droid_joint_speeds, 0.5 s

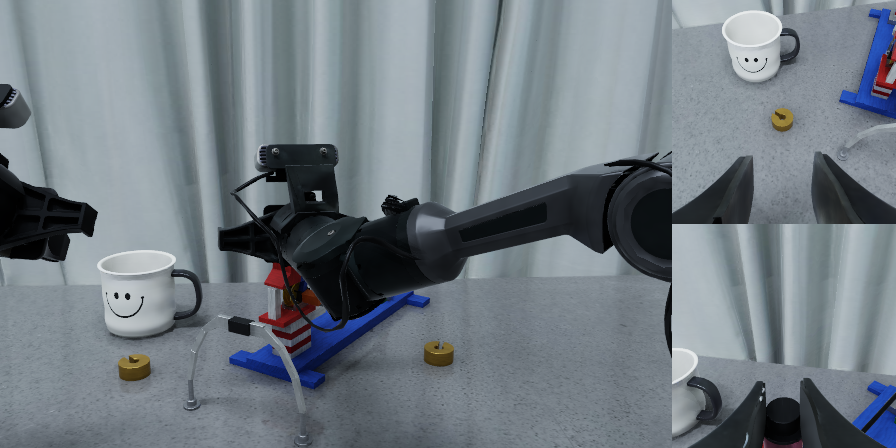R joints 52 113 -84 68 -42 -56, 451 61 169, 97 24 -10, 24 -97 -3, 17. L joints 0 51 -53 -14 43 17, 280 259 199, 81 -15 -57, -19 -98 -1, 32. Camera -287 31 369, 96 -3 -27, -3 -100 0

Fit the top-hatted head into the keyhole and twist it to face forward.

[0.00, 0.02, 0.00, 0.01, 0.00, -0.01, 0.98, 0.00, 0.00, 0.00, 0.00, 0.00, 0.00, 0.68]
